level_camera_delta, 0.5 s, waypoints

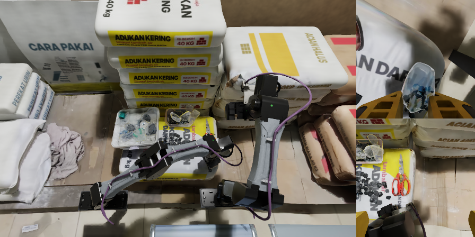R 263 654 392, 0 88 47, 100 -2 3, 93. L 186 987 294, 17 99 0, 42 -7 -90, 18. Camera 1036, 2 88 48, 100 -2 0

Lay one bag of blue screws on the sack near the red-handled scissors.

R500500500500500500500 L489546503502500505496
